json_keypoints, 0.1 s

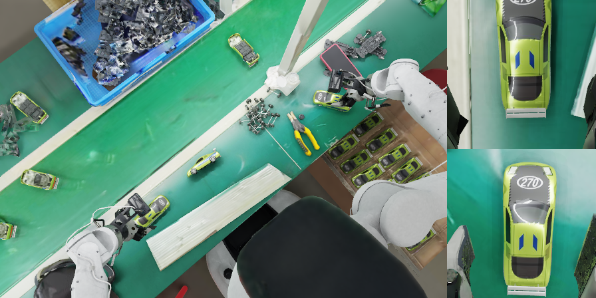R 276 -525 86, 40 29 -87, 59 -81 0, 79. L 376 250 86, 4 -50 -87, -100 -7 -1, 92. Camera 244 13 1168, 12 -10 -99, -64 -77 0
{"right": {"points": [227.4, -560.2, 189.5, 246.7, -485.2, 85.3, 305.2, -565.4, 85.7]}, "left": {"points": [371.1, 310.2, 189.9, 320.3, 246.6, 85.5, 431.6, 254.1, 86.5]}}

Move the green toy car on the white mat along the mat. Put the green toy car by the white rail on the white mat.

{"right": {"points": [229.9, -563.2, 159.5, 251.7, -488.9, 55.4, 307.6, -569.8, 55.9]}, "left": {"points": [369.7, 316.6, 157.5, 319.1, 252.3, 53.9, 428.7, 260.7, 53.5]}}
